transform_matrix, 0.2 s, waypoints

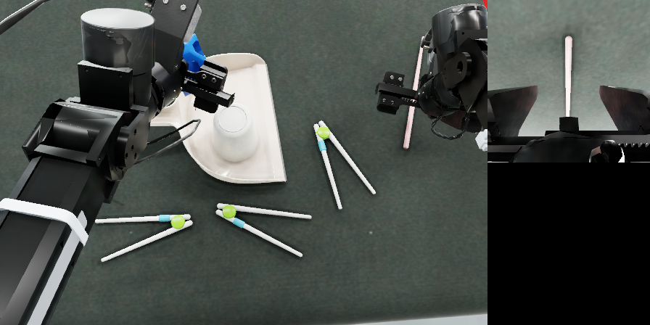R 563 -288 44, 25 -8 -96, 32 95 0, 77. L 592 63 199, 71 -34 -62, 46 89 4, 61. Camera 264 18 707, 33 -3 -94, -8 -100 0
right matrix: -0.913 0.323 0.249 0.563 0.312 0.947 -0.082 -0.288 -0.263 0.003 -0.965 0.044; gripper: 0.077
left matrix: -0.540 0.456 0.707 0.592 0.312 0.889 -0.335 0.063 -0.782 0.040 -0.622 0.199; gripper: 0.061

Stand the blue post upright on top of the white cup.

right matrix: -0.913 0.314 0.261 0.563 0.304 0.949 -0.079 -0.288 -0.272 0.007 -0.962 0.044; gripper: 0.078
left matrix: -0.537 0.488 0.688 0.577 0.337 0.872 -0.355 0.039 -0.773 0.041 -0.633 0.196; gripper: 0.040
